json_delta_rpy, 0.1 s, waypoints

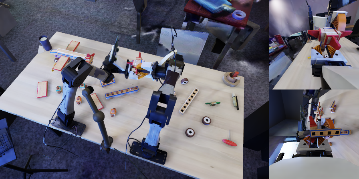R 336 -78 277, 6 97 -24, 19 -25 -95, 31. L 392 -93 207, 15 -98 10, -97 -16 -19, 31. Camera -246 -248 1037, 51 17 -85, 32 -95 0

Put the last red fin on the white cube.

{"right": {"position": {"x": 9.3, "y": 1.1, "z": 4.9}, "rotation": {"roll": 1.2, "pitch": -2.9, "yaw": -1.4}, "grip": 0.00}, "left": {"position": {"x": -21.1, "y": -7.1, "z": 1.3}, "rotation": {"roll": 0.9, "pitch": -3.3, "yaw": -4.7}, "grip": 0.00}}
